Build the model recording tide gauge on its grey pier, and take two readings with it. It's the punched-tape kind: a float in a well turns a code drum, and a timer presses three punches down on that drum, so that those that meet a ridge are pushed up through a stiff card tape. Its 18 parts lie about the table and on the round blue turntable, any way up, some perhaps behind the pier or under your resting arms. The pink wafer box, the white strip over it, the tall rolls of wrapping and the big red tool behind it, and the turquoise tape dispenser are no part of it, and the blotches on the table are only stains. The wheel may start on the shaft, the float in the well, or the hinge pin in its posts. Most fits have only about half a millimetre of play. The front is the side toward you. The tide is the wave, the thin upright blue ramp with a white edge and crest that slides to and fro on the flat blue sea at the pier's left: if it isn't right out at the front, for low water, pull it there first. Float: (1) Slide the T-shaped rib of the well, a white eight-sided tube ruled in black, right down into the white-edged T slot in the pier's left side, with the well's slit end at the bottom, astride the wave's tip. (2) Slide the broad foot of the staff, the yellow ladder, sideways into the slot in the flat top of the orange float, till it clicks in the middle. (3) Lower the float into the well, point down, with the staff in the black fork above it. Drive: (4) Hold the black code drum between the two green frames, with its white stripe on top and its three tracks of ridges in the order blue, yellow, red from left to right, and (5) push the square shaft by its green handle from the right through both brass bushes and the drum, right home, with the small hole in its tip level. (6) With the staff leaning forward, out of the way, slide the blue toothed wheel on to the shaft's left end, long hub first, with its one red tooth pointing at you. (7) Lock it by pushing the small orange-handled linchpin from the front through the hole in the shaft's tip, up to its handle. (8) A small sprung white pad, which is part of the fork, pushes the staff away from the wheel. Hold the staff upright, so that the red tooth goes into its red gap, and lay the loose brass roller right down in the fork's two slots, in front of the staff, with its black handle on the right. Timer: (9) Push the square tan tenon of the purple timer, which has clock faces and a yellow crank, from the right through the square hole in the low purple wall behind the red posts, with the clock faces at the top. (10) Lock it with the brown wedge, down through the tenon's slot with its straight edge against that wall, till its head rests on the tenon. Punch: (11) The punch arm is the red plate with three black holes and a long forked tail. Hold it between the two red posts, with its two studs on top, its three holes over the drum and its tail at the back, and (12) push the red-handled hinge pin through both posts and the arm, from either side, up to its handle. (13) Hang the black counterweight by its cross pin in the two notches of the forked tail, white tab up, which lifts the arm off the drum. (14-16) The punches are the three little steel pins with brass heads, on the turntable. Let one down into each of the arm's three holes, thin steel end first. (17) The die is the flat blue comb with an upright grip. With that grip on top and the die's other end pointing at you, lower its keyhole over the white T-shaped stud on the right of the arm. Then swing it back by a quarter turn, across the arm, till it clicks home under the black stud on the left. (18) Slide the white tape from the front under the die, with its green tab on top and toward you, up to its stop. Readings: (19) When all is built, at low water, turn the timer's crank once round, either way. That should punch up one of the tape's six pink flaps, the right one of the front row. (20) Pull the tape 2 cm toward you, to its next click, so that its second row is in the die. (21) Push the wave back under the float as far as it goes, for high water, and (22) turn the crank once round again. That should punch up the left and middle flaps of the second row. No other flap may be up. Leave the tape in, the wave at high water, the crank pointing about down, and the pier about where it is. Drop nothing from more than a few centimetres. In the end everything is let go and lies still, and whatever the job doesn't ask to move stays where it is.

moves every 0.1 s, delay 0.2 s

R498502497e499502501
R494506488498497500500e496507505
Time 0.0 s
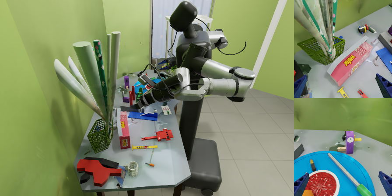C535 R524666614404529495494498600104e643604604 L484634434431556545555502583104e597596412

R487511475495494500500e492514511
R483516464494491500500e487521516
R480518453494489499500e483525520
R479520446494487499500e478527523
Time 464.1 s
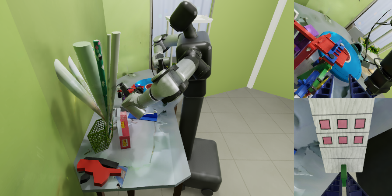C535 R539697534519596479583496556008e526614615 L481660505498521598569430516024e519597412

R486477509499484498493
R485477505499484498493
R483477500498484498493
R482477497498484498493
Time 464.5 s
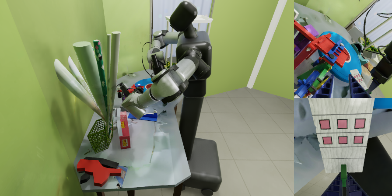C535 R535687539527595483566494575007e523606615 L481660505498521598569430516024e519597412

R480476493497485498493
R479476490497485497493
R478477487497485497493
R477477484496485497493
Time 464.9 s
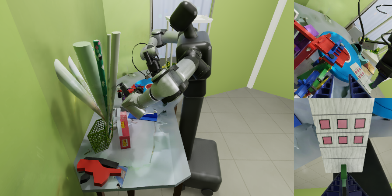C535 R528677537535593487545495589007e519602607 L481660505498521598569430516024e519597412

R478478483496486497493
R479480484497488497493
R483485487498491498493
R487489490498493499493
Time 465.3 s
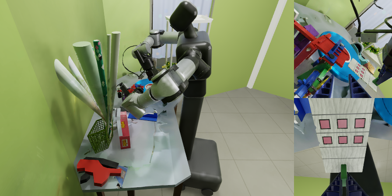C535 R520667530542590491523499597007e514600596 L481660505498521598569430516024e519597412

R493494495499497499493e497490489
R497498498e499492497
R498501501
hold
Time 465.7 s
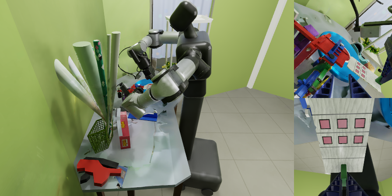C535 R517664528544589492518500598008e512598590 L481660505498521598569430516024e519597412

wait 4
R499502500
R497504500
R497504500499501501493
R499502500
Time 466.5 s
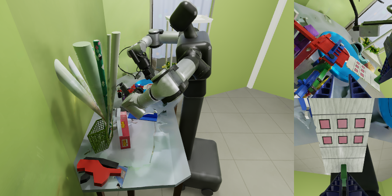C535 R516665528544590492518500598008e512597590 L481660505498521598569430516024e519597412

R499502501e500493500
R498503500e499492497
R496502502
R497501501
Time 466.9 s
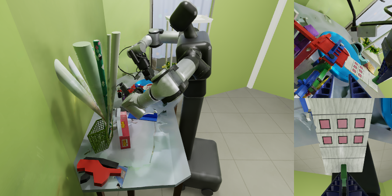C535 R516666528543590491519501598008e512596590 L481660505498521598569430516024e519597412

R497501500
R496501501
R497501501
R497501501
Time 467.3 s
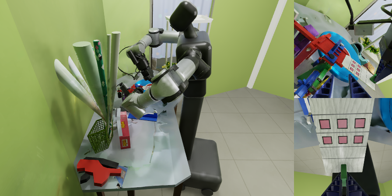C535 R514667528543590491519501598008e512596589 L481660505498521598569430516024e519597412

R497501501e499493496
R497501501e499492496
R495501501
R495501501
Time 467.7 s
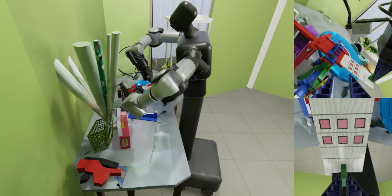C535 R513667528543590491519501598008e512595588 L481660505498521598569430516024e519597412

R496501501
R496501501
R496501501
R496501501
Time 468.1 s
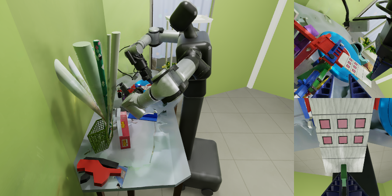C535 R511667529543590491519501598008e512594588 L481660505498521598569430516024e519597412

R496501501
R496501501e499494496
R496501501e499493496
R495501501
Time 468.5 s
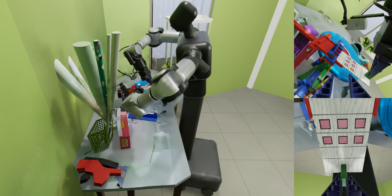C535 R510668529543590491519501598007e511594587 L481660505498521598569430516024e519597412

R496501501
R496500501
R496501501
R496501500
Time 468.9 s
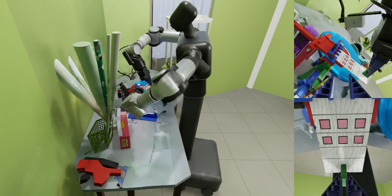C535 R508668529543590491519501598008e511593585 L481660505498521598569430516024e519597412

R496501500501500501493
R497501501
R497501501
R495501501
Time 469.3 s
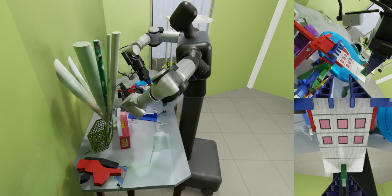C535 R506668530542590492519500598007e511593584 L481660505498521598569430516024e519597412

R495501501
R497500501e500494497
R497500501e500494497
R495501501
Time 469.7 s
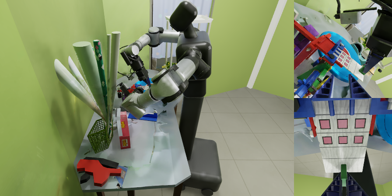C535 R505669530542590492519500598008e511593583 L481660505498521598569430516024e519597412

R495501500
R497500500
R497500501
R497501501
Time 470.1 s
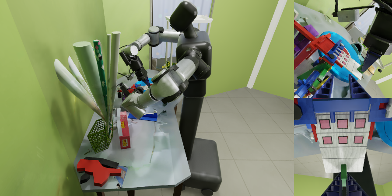C535 R503669530542590492519500598008e511592582 L481660505498521598569430516024e519597412

R496501501
R497501501
R497501501
R496501501e500495498
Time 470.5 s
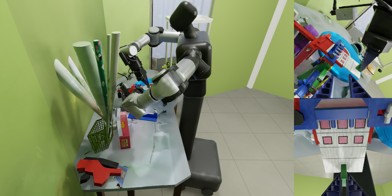C535 R501669530542590492519500598008e511592581 L481660505498521598569430516024e519597412

R496501501e500495497
R495501501
R496501501500500501493
R496501501
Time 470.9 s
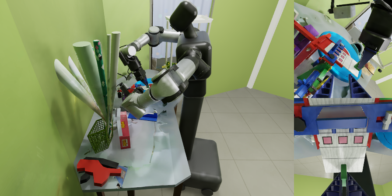C535 R500670531542590492519500598008e511591580 L481660505498521598569430516024e519597412

R495501501
R495501501
R496501501
R496501501
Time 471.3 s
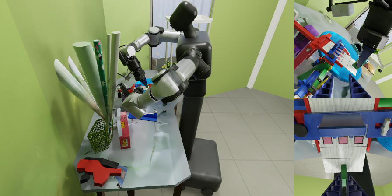C535 R498670531541591492519501598008e511592579 L481660505498521598569430516024e519597412

R495501501
R496501501
R496501501
R496501501e500496496
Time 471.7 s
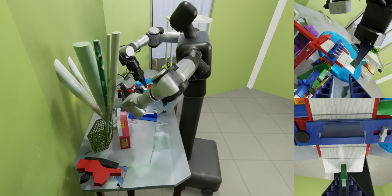C535 R497670531541591492519501598008e511592577 L481660505498521598569430516024e519597412

R496501501e500496495
R496501501
hold
hold
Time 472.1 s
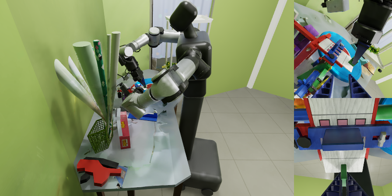C535 R495670532542591492518500598008e511592575 L481660505498521598569430516024e519597412

R500500500
hold
hold
hold
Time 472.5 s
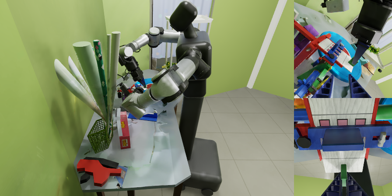C535 R495670531541591492519500598008e511592575 L481660505498521598569430516024e519597412

hold
R500500500500500500516
R500500500500500500516
R500500500500500500511
hold
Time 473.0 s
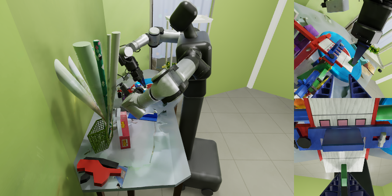C535 R495670531541591492519501598021e511592575 L481660505498521598569430516024e519597412

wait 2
R497493501
R494486501
R492481500500500500508
R491479500499500500508
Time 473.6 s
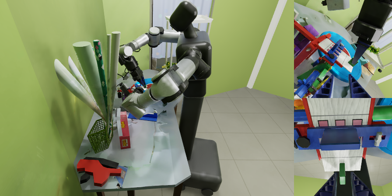C535 R494668532541591492519500598022e511591574 L481660505498521598569430516024e519597412

R494487499499500500505
R498495498
R501499498
R501499498
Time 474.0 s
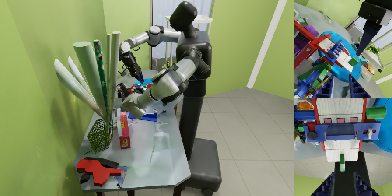C535 R492663533541591492519500598030e511589572 L481660505498521598569430516024e519597412

R501500498
R501500498
hold
hold
hold
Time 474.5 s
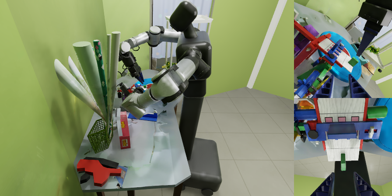C535 R492662532541591492519500598030e511590573 L481660505498521598569430516024e519597412

R499501499499502500500e500502503
R495504496495508500500e499505515
R488506495491516501500e499510532
R480504495488524503500e502515548
R471497496484530504500e507518558
R461489503482534505500e514520562
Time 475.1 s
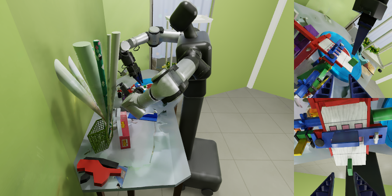C535 R486664530535590473540512591030e512593584 L481660505498521598569430516024e519597412

R452480515483537507500e521520563
R448471527484537508500e527517561
R451465536485534509500e531513554
R458466541488530509500e531510545
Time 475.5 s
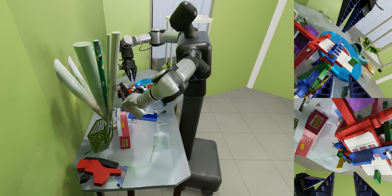C535 R466656536502581441578536552030e519600608 L481660505498521598569430516024e519597412

R469471537492523508500e526506533
R483481524496513505500e516503519
R495492509498504502500e506501507
R499498502
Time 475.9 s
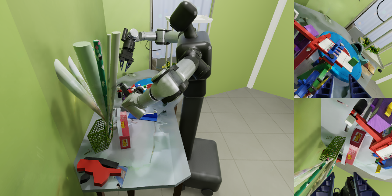C535 R453645551473572436585549519030e528603622 L481660505498521598569430516024e519597412

hold
hold
hold
R499506502499502500500e503503503
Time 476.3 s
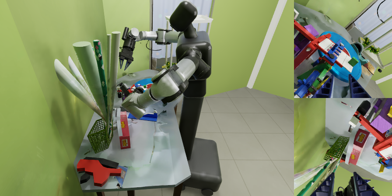C535 R452644551473571435585549519030e531604624 L481660505498521598569430516024e519597412

R500523506497505500500e511513508
R505545510495507500500e520524513
R512561514494509500500e530531517
R519568517493512499500e537533518
R526568518493513498500e541531516
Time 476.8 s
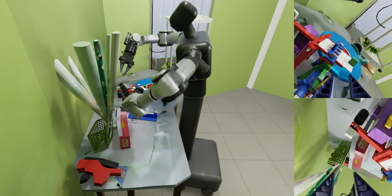C535 R453660555464566434585552506030e538611628 L481660505498521598569430516024e519597412

R529560517494512498500e540525513
R528547514496510499500e534518510
R519529508498507499500e522510506
R509511502e509504502
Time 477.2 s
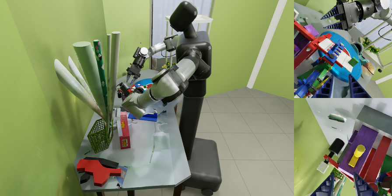C535 R463684563453561436585551486030e551621633 L481660505498521598569430516024e519597412

R502500499
hold
hold
hold
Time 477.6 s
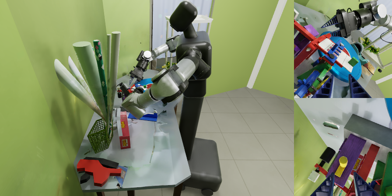C535 R465687563453561437585550484030e555623634 L481660505498521598569430516024e519597412

hold
R498502497
R496505494
R496504495
R496504496
R496505495
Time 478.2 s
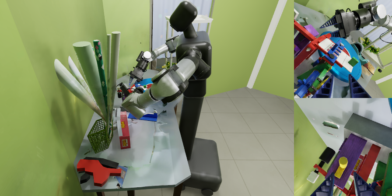C535 R464688561452561437585550484030e554624633 L481660505498521598569430516024e519597412

R496505495
R496505496
R497504497
R497504497
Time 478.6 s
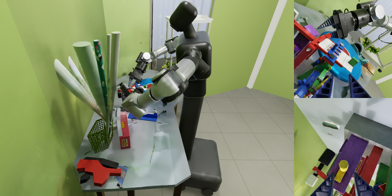C535 R462689559452561437585550484030e552625632 L481660505498521598569430516024e519597412

R497503497
R497503497
R497503497
R498504497
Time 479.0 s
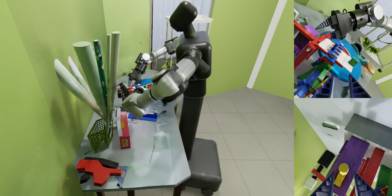C535 R461691558452561437585550484030e551626631 L481660505498521598569430516024e519597412

R498503497
R498503498
R497503497
R497504497
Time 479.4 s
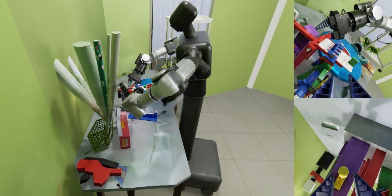C535 R461692557452561437585550484030e550627630 L481660505498521598569430516024e519597412

R497503497
R498503498
R498503497
R498502498
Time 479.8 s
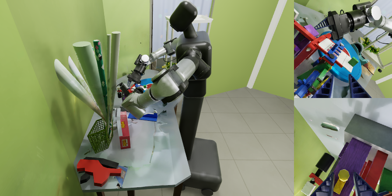C535 R460693556452561437585550484030e549628629 L481660505498521598569430516024e519597412

hold
hold
R500501500500499501469
R500501500500499501469
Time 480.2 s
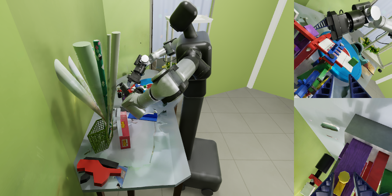C535 R460693555452561437585550484030e549628628 L481660505498521598569430516024e519597412

R500500500500500499484
R500500500500500499486
R500500500500499501486
R500500500500500501486
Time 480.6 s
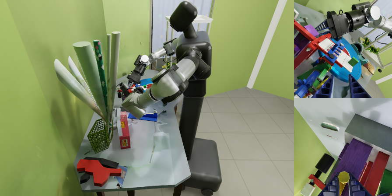C535 R459693555453561437585550484015e549628628 L481660505498521598569430516024e519597412

hold
hold
hold
hold
